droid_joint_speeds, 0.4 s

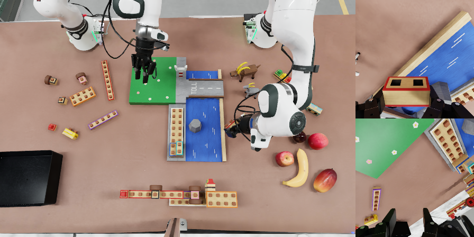R joints 80 0 -20 -134 -59 127 -33, 379 -138 224, 66 -19 -73, 59 74 34, 46. L joints -41 34 29 -99 -43 112 -33, 564 265 109, -26 -35 -90, 67 -74 9, 64. Camera 855 34 1047, -33 -1 -94, 0 100 -2

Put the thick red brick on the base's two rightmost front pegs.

[0.14, 0.13, 0.13, 0.16, -0.17, -0.24, 0.18, 0.48, 0.06, -0.04, -0.12, 0.02, -0.13, -0.14, 0.23, 0.73]
